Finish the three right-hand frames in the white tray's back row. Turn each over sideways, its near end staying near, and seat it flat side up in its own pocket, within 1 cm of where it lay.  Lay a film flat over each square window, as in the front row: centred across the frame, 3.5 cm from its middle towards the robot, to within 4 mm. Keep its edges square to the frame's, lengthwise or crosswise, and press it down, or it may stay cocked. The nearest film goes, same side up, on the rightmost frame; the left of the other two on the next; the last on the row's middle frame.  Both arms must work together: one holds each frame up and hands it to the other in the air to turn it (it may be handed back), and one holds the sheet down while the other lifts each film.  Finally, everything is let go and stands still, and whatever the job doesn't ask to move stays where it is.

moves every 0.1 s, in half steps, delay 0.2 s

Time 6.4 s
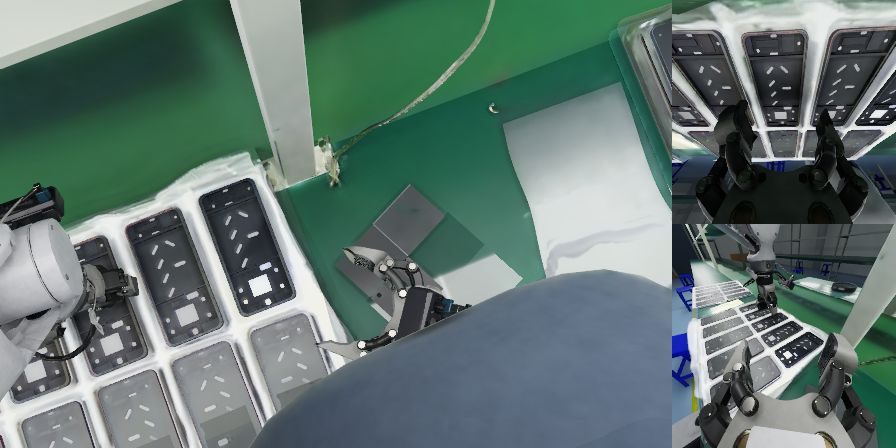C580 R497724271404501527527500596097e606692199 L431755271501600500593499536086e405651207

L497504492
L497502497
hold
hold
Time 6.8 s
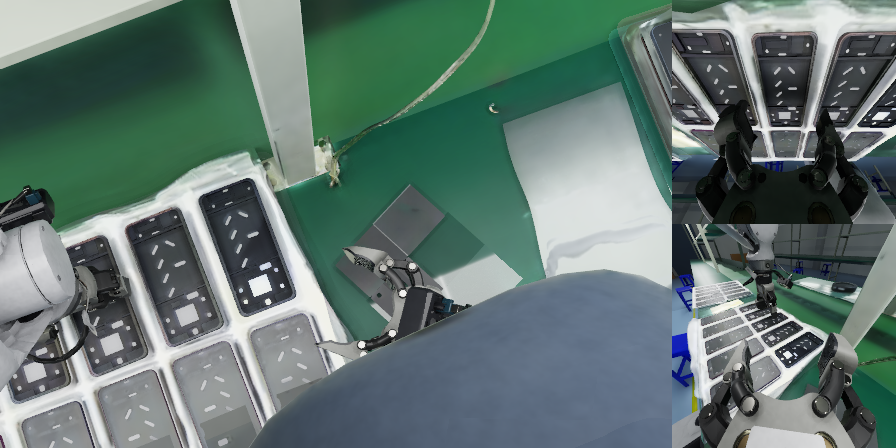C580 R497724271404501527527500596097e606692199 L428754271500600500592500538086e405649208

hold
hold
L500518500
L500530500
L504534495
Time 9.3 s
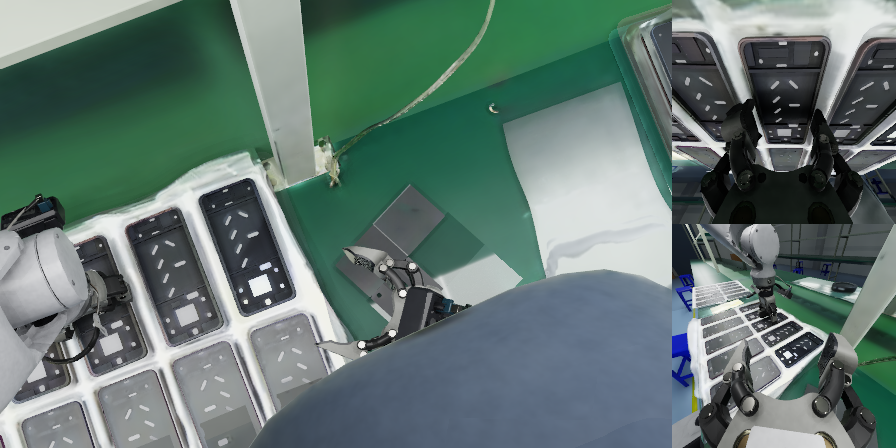C580 R497724271404501527527500596097e606692199 L428765271500600500592500539071e408654210

R500500500457500515500 L501488498
R500500500413500527500 L501474498
R501500503400502528500 L512456503500492500490
R501500503400502528500e496500498 L524446510502482501490
R502498501399500530500e524502516 L544444518503474499490
R500504494393496529500e528502520 L553446520503468499490
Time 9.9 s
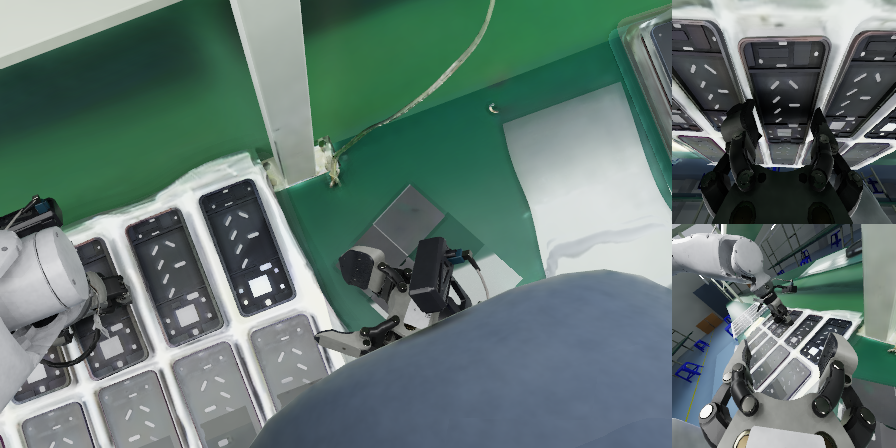C580 R497724271404500527523556580097e599692195 L430759270499600499590501543071e406652209

R499502493426496521500 L538466513503478499490
R499500491426496521500 L542468513502480496490
R500502496410498524500 L549460514501470498490
R500500496441498517500 L534464516502482501490e505418561
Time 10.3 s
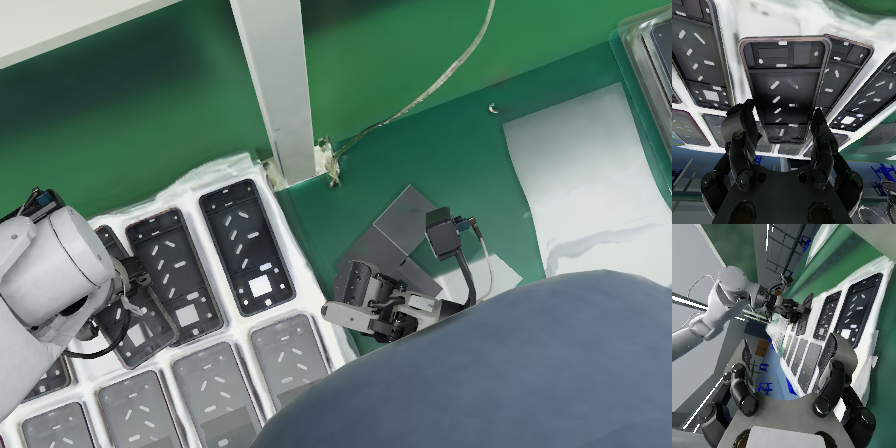C580 R497724271404500528509594532097e602692197 L438751272500600500580500560071e406650210

R500496496443498518500 L529460514500476504490e513412564
R501498498417498524500 L537452515500468504490
R500498500443500518500 L531464515501480503490
R501498503443500518500 L534464512501480503490e514464529
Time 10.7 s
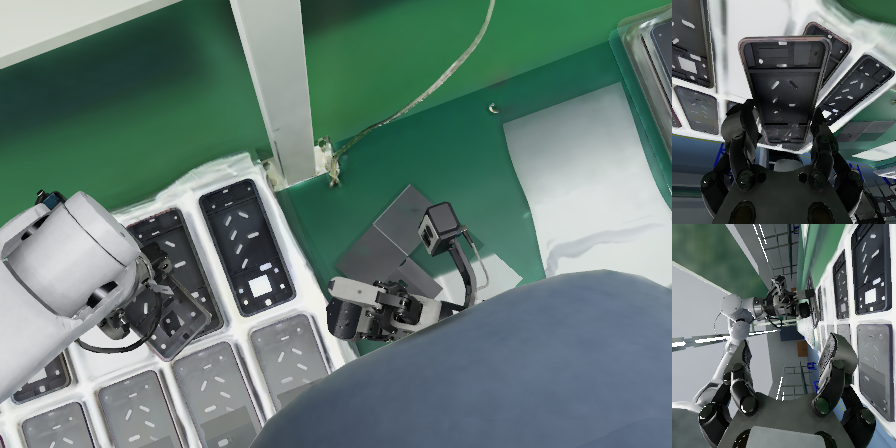C580 R497725270404500527494598479096e602692197 L447745274501600500567500574071e407638219

R502500501415500523500 L545458512499468502490e515470528
R502500501441502517500 L536464513502480501490
R502498501441502517500 L537466515502480501490
R502498501417500524500 L546458515500470500490e523460533
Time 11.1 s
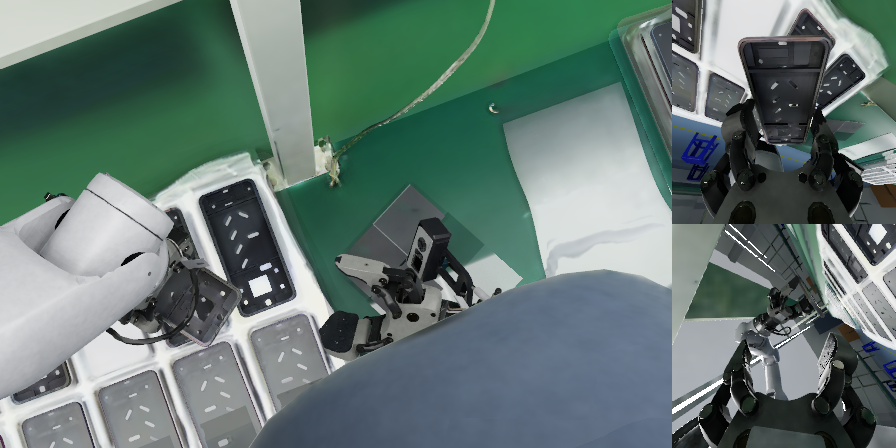C580 R497725270404500526482574435096e598692195 L454737275500600499553501585071e410631225

R503498503443502518500e462496478 L541464515503482499490e525450534
R503498503441502517500e452494476 L531464515503482503490
R501500503415502523500 L540460512501470503490
R502498505441504517500 L536466513502480501490
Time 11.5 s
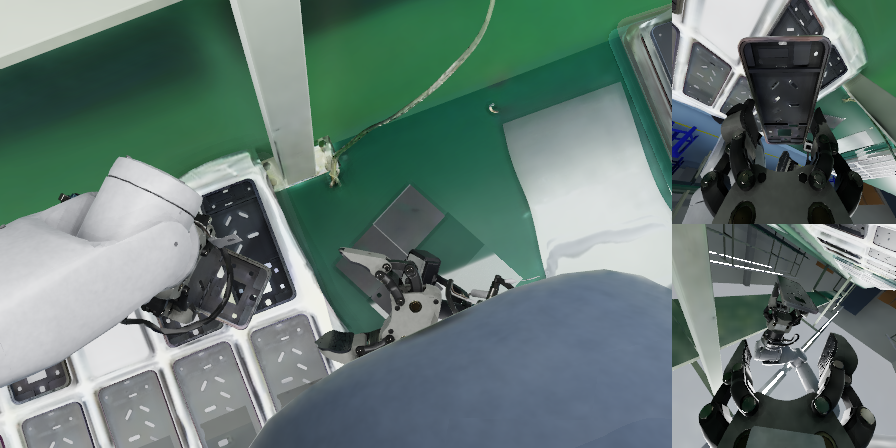C580 R497725270403500526476533409096e592691192 L462731277500600500537500593071e414626230

R477498514482504508500e489508511 L513484510e516470513
R454504518e502520531 L502496505e513474510
R460502507 L498496504
R466500508 L498496504
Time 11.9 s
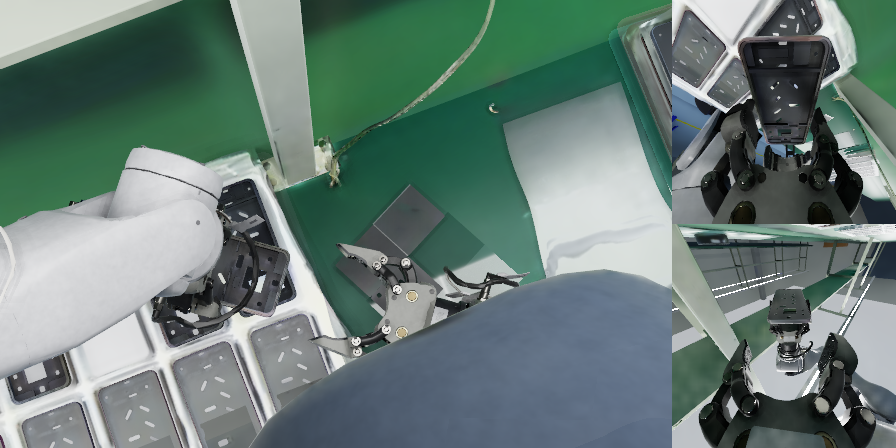C580 R494725272404500528472499404096e585691189 L467727278500600500526500596071e417621233

R468502510 L500496504
R463498511e501514524 L501498503
R469496511e509514525 Le510480506
R477500503 Le512476507
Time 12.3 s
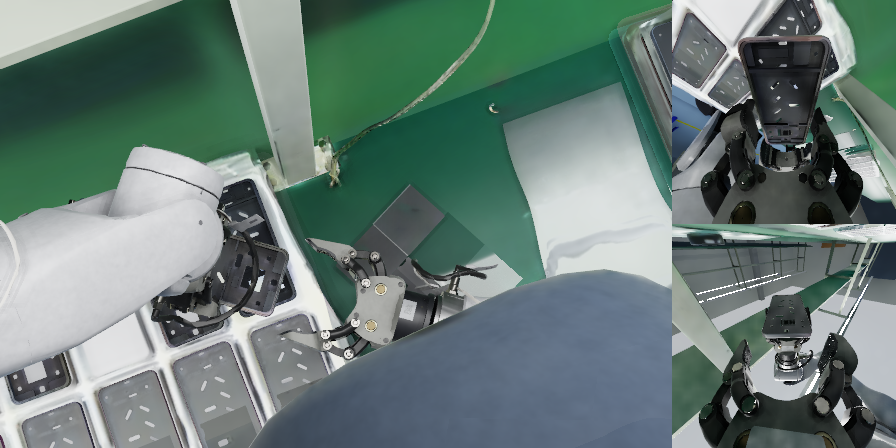C580 R487726273404500527473500404096e583693193 L467727279499600500527500596071e418619234

R488500504 L497498503
R490500504
R490500504
R487500505e507506514
